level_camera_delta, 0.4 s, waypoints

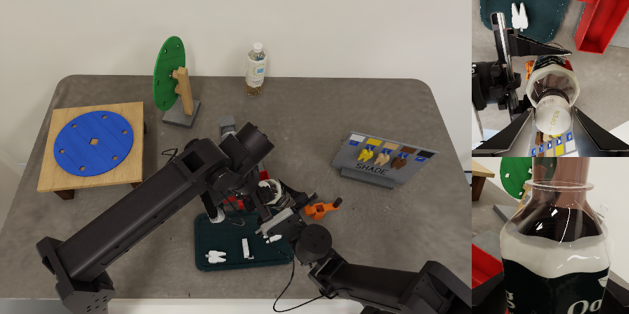R 95 708 314, -42 10 90, 78 -47 41, 58. L 62 618 276, 41 89 21, -41 -2 91, 32. Camera 873, 1 87 50, 100 -1 0

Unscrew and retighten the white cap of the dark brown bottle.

R500500500500500500488 L504510502501503501488
